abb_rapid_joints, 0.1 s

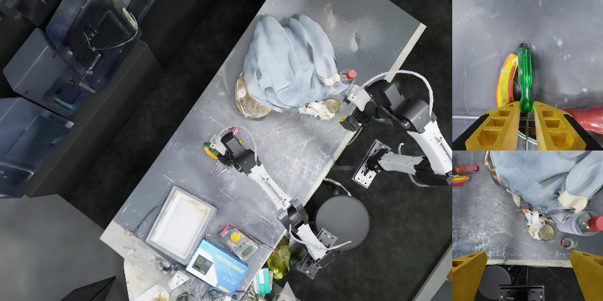R joints -14 78 98 -84 -6 -10, 278 -278 298, 44 1 -90, -2 -100 -2, 94. L joints -18 151 137 -49 -16 -13, 590 80 30, 49 13 -86, 1 -99 -15, 15. Camera 528 134 1356, 3 -5 -100, -85 -53 0
T_ROB_R: MoveAbsJ [-13.7,78.3,98.0,-84.1,-6.2,-10.5], vmax, fine, tool0;
T_ROB_R: g_MoveTo 94.0;
T_ROB_L: MoveAbsJ [-18.4,151.2,136.6,-49.2,-16.0,-13.2], vmax, fine, tool0;
T_ROB_L: g_MoveTo 14.6;

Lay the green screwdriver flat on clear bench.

T_ROB_L: MoveAbsJ [-18.2,150.3,135.7,-48.3,-15.8,-13.7], vmax, fine, tool0;
T_ROB_L: g_MoveTo 0.0;
